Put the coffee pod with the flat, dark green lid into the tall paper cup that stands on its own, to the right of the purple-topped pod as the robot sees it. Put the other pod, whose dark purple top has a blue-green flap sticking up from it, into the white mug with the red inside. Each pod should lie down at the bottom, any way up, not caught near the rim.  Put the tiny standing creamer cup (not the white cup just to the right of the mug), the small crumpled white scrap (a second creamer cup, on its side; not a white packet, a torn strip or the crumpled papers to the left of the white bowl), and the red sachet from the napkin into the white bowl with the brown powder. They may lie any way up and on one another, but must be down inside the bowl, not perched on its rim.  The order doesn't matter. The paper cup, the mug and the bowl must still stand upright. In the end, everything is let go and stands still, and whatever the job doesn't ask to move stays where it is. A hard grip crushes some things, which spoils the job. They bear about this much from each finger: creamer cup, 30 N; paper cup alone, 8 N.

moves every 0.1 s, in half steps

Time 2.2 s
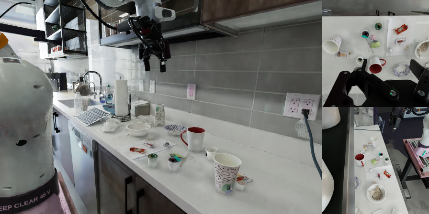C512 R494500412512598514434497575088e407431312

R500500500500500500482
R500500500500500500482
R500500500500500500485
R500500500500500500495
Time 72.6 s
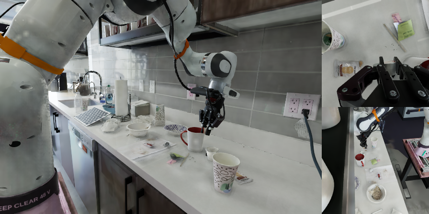C512 R547563427476596486457503590026e476452367

R346482619511506491500
R348482617511506491500
R349482618510506492500
R351482619510506492500
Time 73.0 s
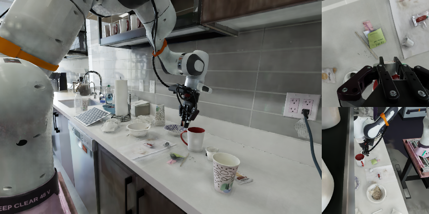C512 R527561447482598489457502590026e467447370

R354484619508506491500
R358484619508506491500
R361486619508506488500
R364486618508504488500
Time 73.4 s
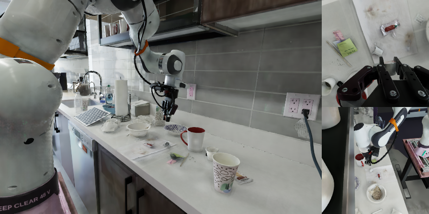C512 R506560466487599494458500591026e459446375

R369486617506504487500
R372498619506504487500
R376508624506504487500
R388536625505504489500
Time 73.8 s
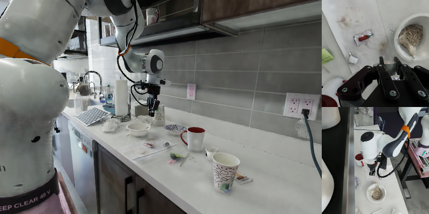C512 R485559483494600497458500591026e452448381

R396562623505504489500
R419588604504504491500
R440606587504504493500
R465606563
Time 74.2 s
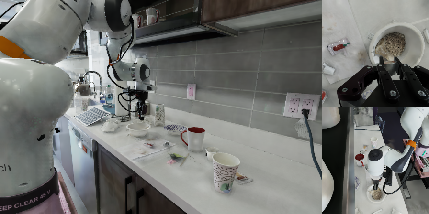C512 R471571496498600499458500591026e449455390

R483598547
R498578532
R502562526
R504546519
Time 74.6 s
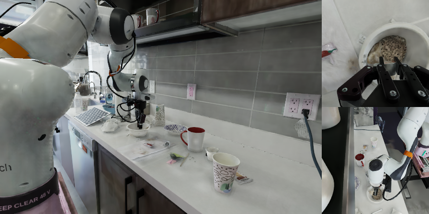C512 R470584499498600499459500591026e450463395

R502536518
R502528516
R500522514
R501518513
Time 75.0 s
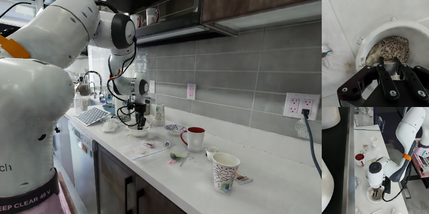C512 R470589500498600499459500591026e450466397

R501514513
R501508513
R499504512
R501502510
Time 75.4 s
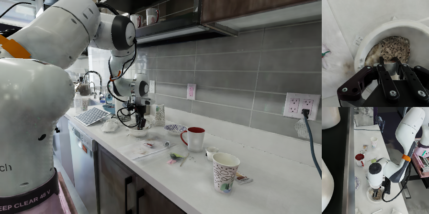C512 R470590500498600499459500591026e451467398

R501500510
R501500510
R501500510
R501500510
R501500510
R500502507
R501502506
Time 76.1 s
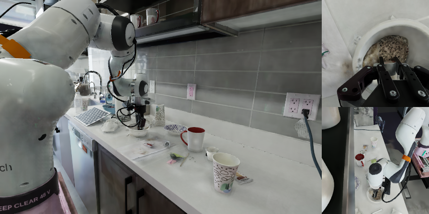C512 R470590501499600500460500591026e450467398

hold
hold
hold
hold
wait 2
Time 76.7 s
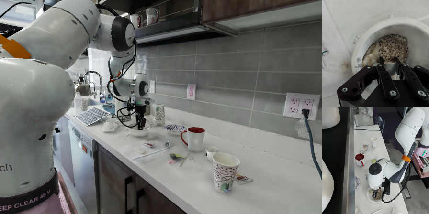C512 R470590501499600500460500592026e450467398

R498500499498500499525
R498500499498500499525
R498500499498500499522
R498500499500500500512
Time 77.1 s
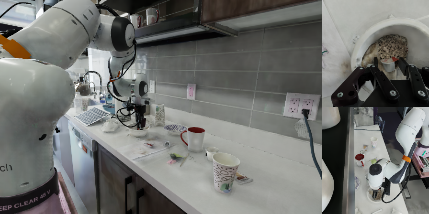C512 R470590502499600500460500592049e450467398

R499482497
R499464497
R511436483501490498500
R521410468501482498500
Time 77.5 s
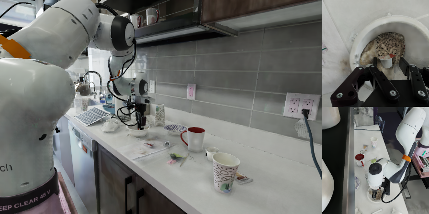C512 R471587503501600501459499591051e450466397

R542410434503462495500
R560420403506446494500
R574448374508434496500
R576470361511428495500
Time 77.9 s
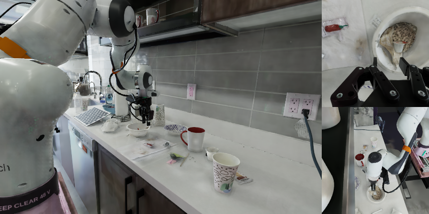C512 R482577496504600505439498579051e452457390

R572484356512424493500
R566488357513422494500
R561488358514422493500
R560486362514422493500
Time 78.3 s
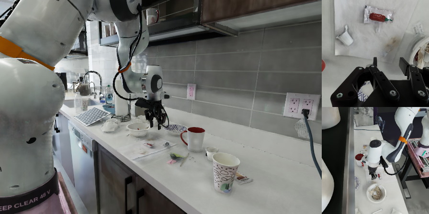C512 R496578479504599513414497552051e459449379

R556484369513426492500
R550484377513430492500
R542490393512438493500
R535494403512446496500
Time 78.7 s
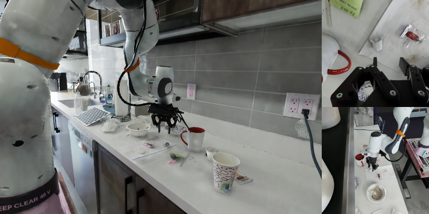C512 R508578464503598519402499521051e465445368

R522508428511458498500
R512520446508468498500
R498524470507480500500
R485526490506488502500
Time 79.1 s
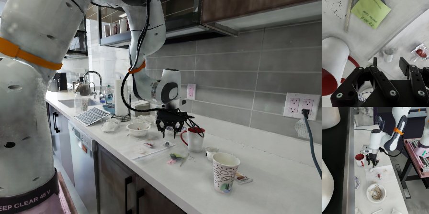C512 R513582456502598522400501507051e469445364

R482522502506492502500
R483516503506494502500
R487508501504494501500
R488502499
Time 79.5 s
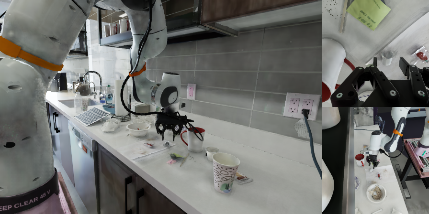C512 R512585456501597522400500506051e471447365

R490496501
R490494501
R490494501
R490494501
R491494499
R491494499
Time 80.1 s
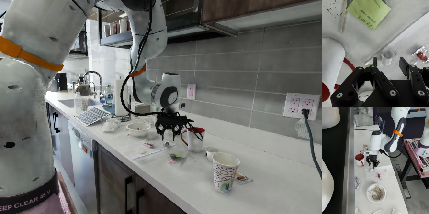C512 R512585457501597523400500505051e471447365

R491494499
R492496497
R491496496
R491496496
R491496496
R491496496
R491496496
R491496496
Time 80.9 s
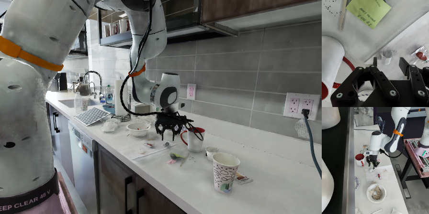C512 R511585457501597523400500504051e471447365

R494496494
R497494493
R500494493
R502494494
R502494494
R502494494
R501494496
R501494496
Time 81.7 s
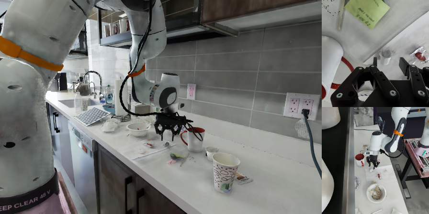C512 R511585457501597524400500503051e471447365

R499494494
R499494494
R499494494
R499504502
R499514509
R499528516
R498538521
R500540522
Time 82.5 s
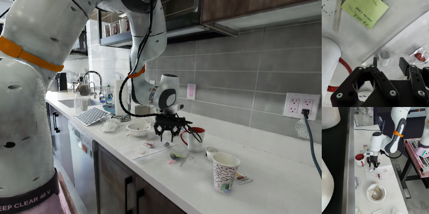C512 R509587458500597524400499503051e471448366

R504540522
R512538522
R514534522
R516530520
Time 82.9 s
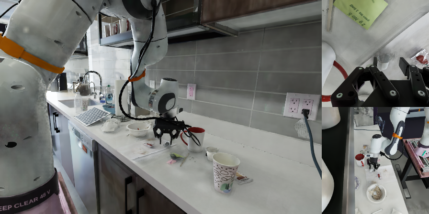C512 R509591459499597525400498503051e473450368

R514528519
R513524516
R513520513
R513516509
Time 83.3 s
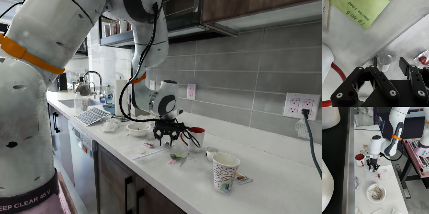C512 R509593460499597525400498503051e474452369

R513512506
R515510503
R513510502
R512510501498502496475
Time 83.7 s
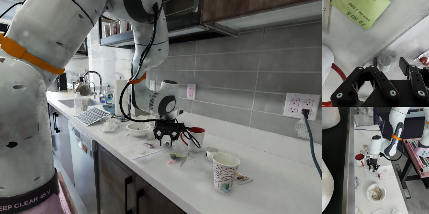C512 R509593459499597525400498503049e474452369

R511510502498502496475
R511510502498502496478
R508510503497500498489
R508510503
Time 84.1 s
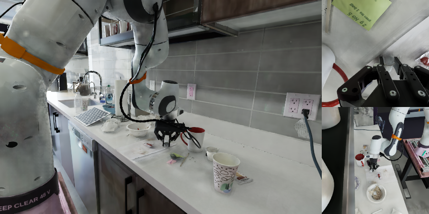C512 R509593459499597525400499504027e474452369

R508510503
R508510503
R508510503
R508510503
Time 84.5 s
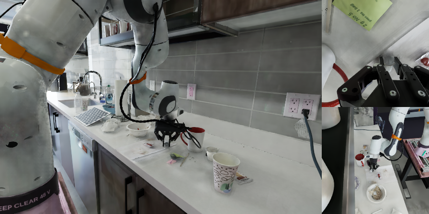C512 R510594459500597525400499503027e474452369

R507508504
R505508503
R502508501
R501508498
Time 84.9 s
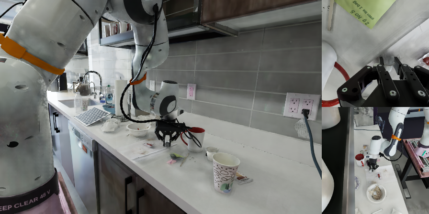C512 R511594460501597524400500503027e474452370

R499508497
R499508497
R499508497
R499508497
R499508497
R499506497
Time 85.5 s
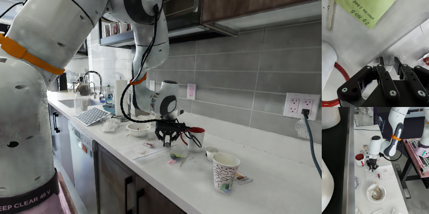C512 R511594460501597524400500503027e474453370

R498506496
R498506496
R498506496
R498484492
R496464488
R486428488498494499500
R478392490497488498500
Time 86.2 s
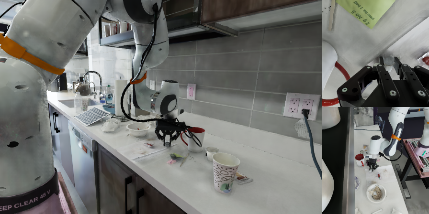C512 R510592460500597523400500503027e473451369

R447372518493468496500
R417366541490450493500
R393388571488434492500
R380416593487428491500
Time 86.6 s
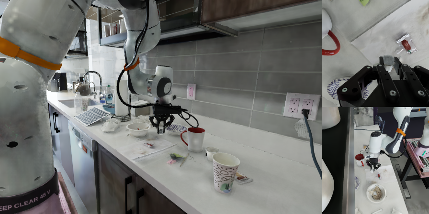C512 R500576467498598518402502481027e466445368

R378446611487424491500
R379466621486422493500
R384482627487424494500
R390494633486424496500
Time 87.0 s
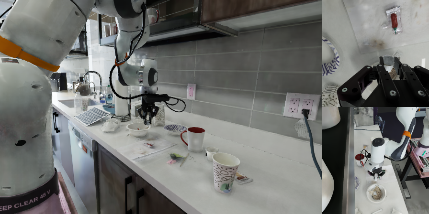C512 R481571483499600508416504446027e462448376

R402512625488430497500
R412524617489436498500
R433540597493448500500
R448552581494456501500
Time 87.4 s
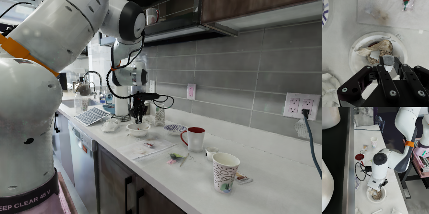C512 R467576497501600501435501424027e460459388

R471552558496466502500
R484550542498474503500
R494536530501482503500
R499526523501488503500
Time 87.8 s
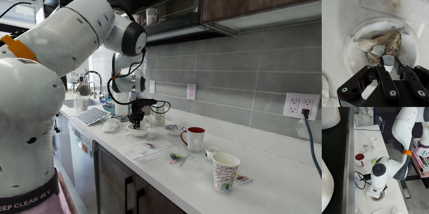C512 R464586501501600498443499418027e461468394

R499514519503490502500
R496506517503492502500
R496500514503492502500
R496498514503494502500
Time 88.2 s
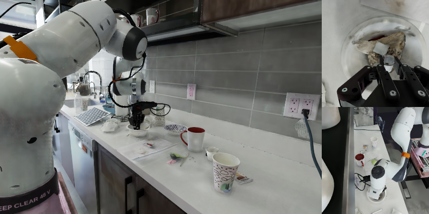C512 R465589501501600497444498417027e461471396

R496492517506494502500
R496488517506494502500
R496486517506494502500
R496484517506494502500
R494484516506494502500
R493484517506494502500
R493484517506494502500
R494484516506494502500
R494484516506494502500
R496484517506494502500
R494484516506494502500
R494484516506494502500
R494484516506494502500
R494484516506494502500
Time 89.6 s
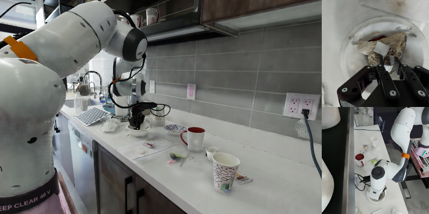C512 R465590502501600497445498417027e461471396

R494484516506494502500
R496486514505496503500
R496488509
R496490502
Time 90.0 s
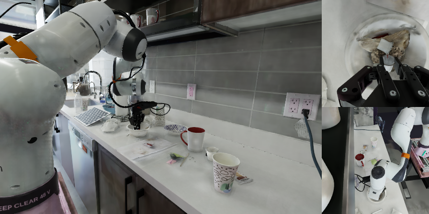C512 R465589503501600499446500416027e461471396

R494494501
R494494498
R494494498
R494494498
R494494498
R494494498
R494494498
R494494498501500503518
R495494497501500503518
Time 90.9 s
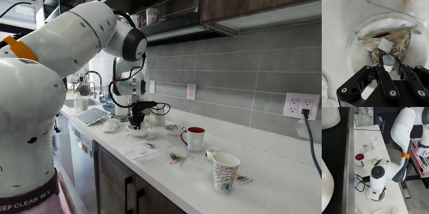C512 R465589504501600500447500415034e461471396

R495494497501500503516
R495494497499500502506
R496478495
R496460495
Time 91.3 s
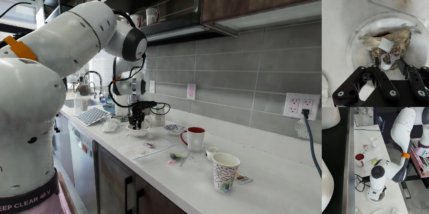C512 R465588504501600500447500415045e461470396

R496424495
R495394489
R486372478496500502540
R479362467496500502540
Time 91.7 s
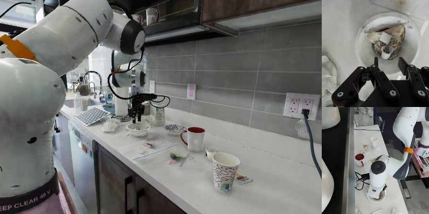C512 R464574506500600502447501415052e459465393

R470380451496500502540
R460402437494500501531
R458436429493500500521
R461460428493500500511
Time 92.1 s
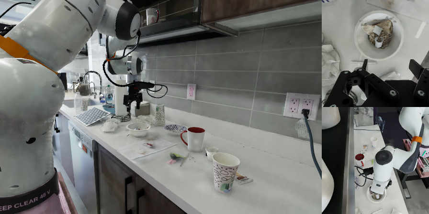C512 R458559503500600502448502415087e456456387

R470480437494502498500
R479488445496504499500
R488494456496504499500
R495498468497506501500
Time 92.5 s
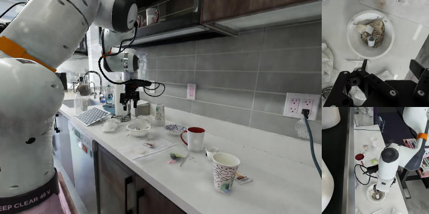C512 R455557498501600500449500414088e454452384

R498498474499506502500
R497500479499506502500
R498500482
R497498483
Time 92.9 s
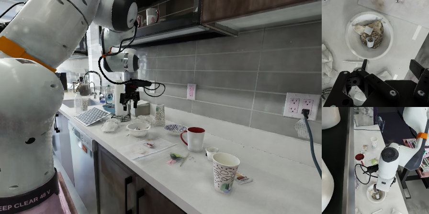C512 R455557497500600500448500414088e454451384

R495498482
R495498482
R497498483
R497498483
R497498483
R497498483
R497498483
R497498486
R498498489
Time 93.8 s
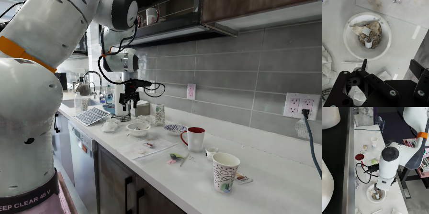C512 R455557496500600500447500415088e454450383

R499498494
hold
hold
hold
